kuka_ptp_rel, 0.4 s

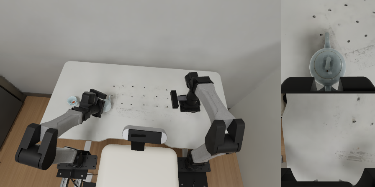R joints 5 92 75 -74 0 -88, 276 -319 163, -2 -1 -100, 100 5 -2, 43. L joints -13 80 32 -5 8 8, 284 215 54, 55 -27 -79, -41 -91 3, 8. Camera -95 -11 954, 50 -1 -87, 2 -100 3

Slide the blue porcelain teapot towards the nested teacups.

L: PTP_REL {A1 7.04, A2 -1.70, A3 -1.35, A4 -0.01, A5 -1.71, A6 -1.63}
L: GRIP(0.0)
